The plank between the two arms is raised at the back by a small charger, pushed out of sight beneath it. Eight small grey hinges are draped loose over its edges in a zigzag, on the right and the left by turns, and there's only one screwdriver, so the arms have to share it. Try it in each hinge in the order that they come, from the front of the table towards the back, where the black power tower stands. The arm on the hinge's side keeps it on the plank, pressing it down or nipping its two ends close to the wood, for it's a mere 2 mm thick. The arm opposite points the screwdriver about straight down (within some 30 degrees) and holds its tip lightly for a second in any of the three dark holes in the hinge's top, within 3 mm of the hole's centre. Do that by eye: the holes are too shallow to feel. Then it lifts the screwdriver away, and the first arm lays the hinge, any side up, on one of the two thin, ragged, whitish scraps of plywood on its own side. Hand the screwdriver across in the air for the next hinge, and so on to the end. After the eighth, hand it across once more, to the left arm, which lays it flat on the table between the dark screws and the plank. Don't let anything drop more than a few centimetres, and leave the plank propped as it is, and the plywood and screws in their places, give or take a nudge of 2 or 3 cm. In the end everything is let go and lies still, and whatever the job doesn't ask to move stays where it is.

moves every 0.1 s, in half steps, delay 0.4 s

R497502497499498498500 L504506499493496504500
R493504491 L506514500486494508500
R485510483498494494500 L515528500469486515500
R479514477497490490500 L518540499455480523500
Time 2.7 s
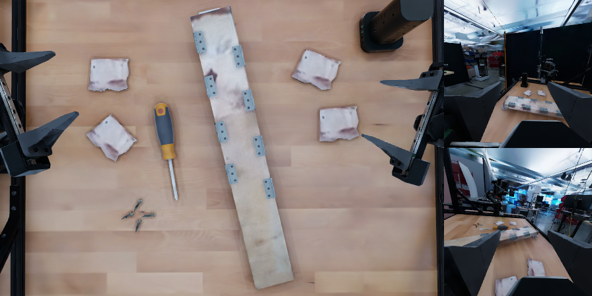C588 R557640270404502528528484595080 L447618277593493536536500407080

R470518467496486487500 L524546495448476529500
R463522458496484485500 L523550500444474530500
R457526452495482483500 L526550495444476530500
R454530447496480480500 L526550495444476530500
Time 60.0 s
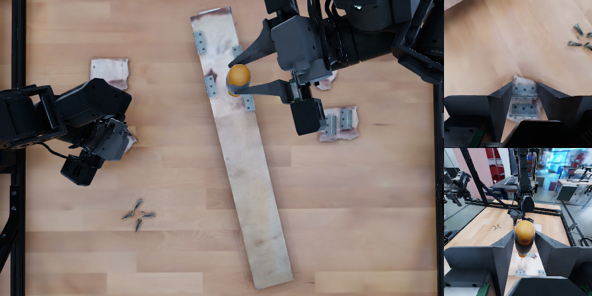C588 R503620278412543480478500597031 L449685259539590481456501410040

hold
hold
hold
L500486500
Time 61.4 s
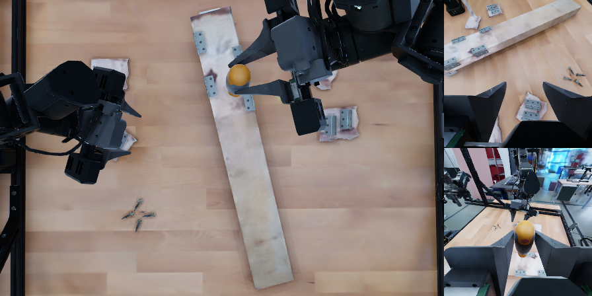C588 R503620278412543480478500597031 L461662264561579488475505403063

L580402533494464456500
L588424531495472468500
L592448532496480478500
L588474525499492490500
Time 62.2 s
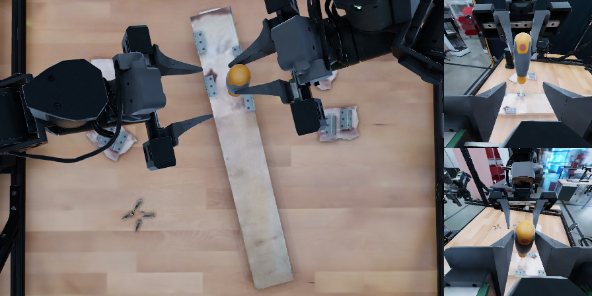C588 R503620278412543480478500597031 L495629276590539519521500402063

L507500502
hold
hold
hold
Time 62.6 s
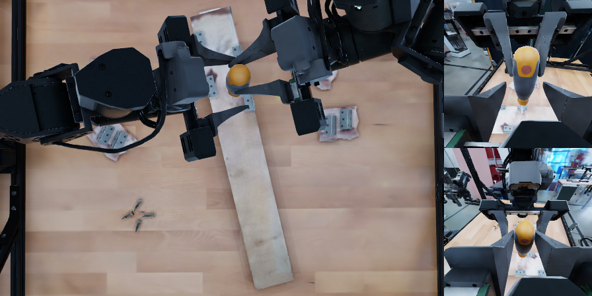C588 R503620278412543480478500597031 L506629279590539520521500402063

L498502501500500500460
L497502503500500500460
L498504501500500500466
L498502501500500500485
L500500500500500500488
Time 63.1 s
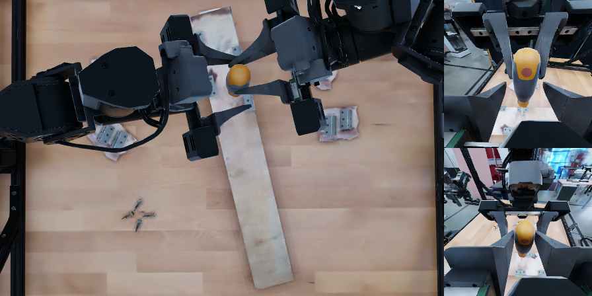C588 R503620278412543480478500597031 L507629279590538520521500402058

L499500498500500500488
L500500500500500500488
hold
hold
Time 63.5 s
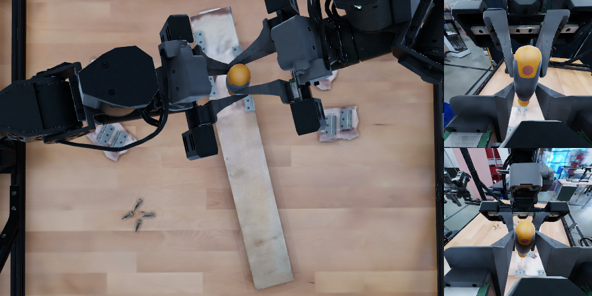C588 R503620278412543480478500597031 L506629279590539520521500402032

R500502500500500500540
R501500502500500500540
R500502500500500500538
R500500500500500500518
R500502500499500498506
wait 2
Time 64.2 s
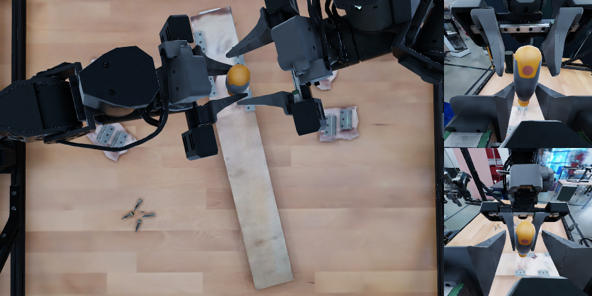C588 R503620278412543479477500597066 L506630279590539520521500402032

hold
R513502502
R529502506
R554518514
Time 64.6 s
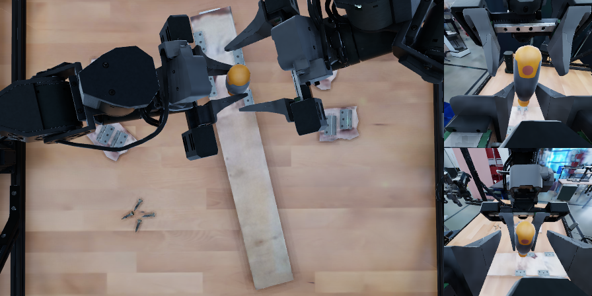C588 R503620278412543479477501597077 L506630279590539520521500402032

R571534515502498501500
R544578508504498499500
R506608500506500498500
R488626495506500498500
